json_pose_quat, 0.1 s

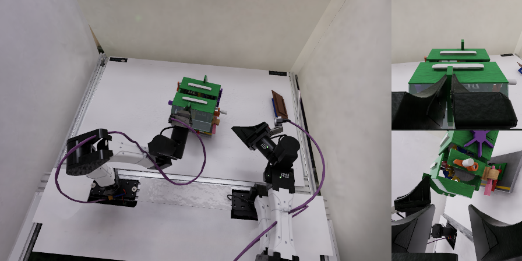R 215 -186 244, 78 61 -10, 20 -40 -90, 56. L 273 10 276, 95 -14 27, -14 -99 -1, 8. Camera -161 -50 922, 47 3 -88, 10 -99 2
{"right": {"position": [0.215, -0.186, 0.244], "rotation": [0.522, -0.722, 0.168, -0.422], "gripper": 0.056}, "left": {"position": [0.273, 0.010, 0.276], "rotation": [0.053, 0.602, -0.045, 0.795], "gripper": 0.008}}

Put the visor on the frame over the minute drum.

{"left": {"position": [0.278, 0.008, 0.278], "rotation": [0.064, 0.596, -0.048, 0.799], "gripper": 0.000}}
